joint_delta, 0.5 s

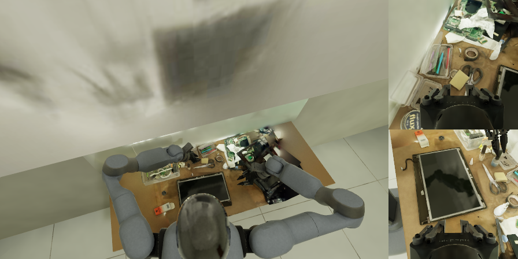R joints 36 16 -101 105 40 -10 -48, 370 -249 142, 4 53 -85, 100 -9 -1, 29. L joints -17 -57 86 -84 -87 27 2, 566 -12 101, 31 -49 -82, -84 -54 0, 31. Camera -92 13 1389, 57 0 -82, -3 -100 -2

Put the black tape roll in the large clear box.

R500500500500500500500501 L503414500558446503468501
